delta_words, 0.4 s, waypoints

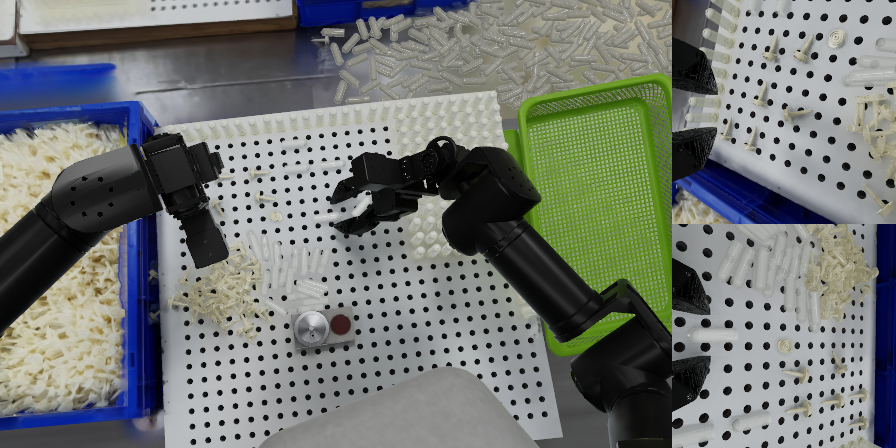R 2 973 244, -65 76 -9, -14 -1 99, 37. L -225 882 296, -11 94 32, -94 0 -35, 29. Camera 998, 0 97 22, 100 0 0

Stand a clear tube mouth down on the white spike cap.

R left 3 down 10 near 1 tipaway 0 close 6 L right 0 open 1
